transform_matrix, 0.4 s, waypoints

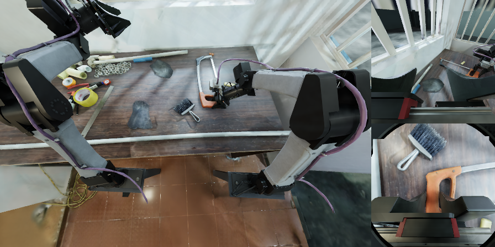R 383 -130 21, -1 76 -65, 100 -1 -2, 38. L 588 268 308, 62 -78 11, -78 -62 3, 87. Camera 65 1 571, 34 2 -94, 4 -100 -1
right matrix: 0.022 1.000 -0.010 0.383 0.650 -0.007 0.760 -0.130 0.760 -0.023 -0.650 0.021; gripper: 0.038
left matrix: -0.048 -0.784 0.619 0.588 0.103 -0.621 -0.777 0.268 0.993 0.026 0.111 0.308; gripper: 0.087

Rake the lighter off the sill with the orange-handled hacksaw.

right matrix: 0.012 1.000 -0.007 0.384 0.670 -0.003 0.742 -0.132 0.742 -0.014 -0.670 0.016; gripper: 0.058
left matrix: -0.046 -0.784 0.620 0.588 0.103 -0.621 -0.777 0.269 0.994 0.028 0.110 0.308
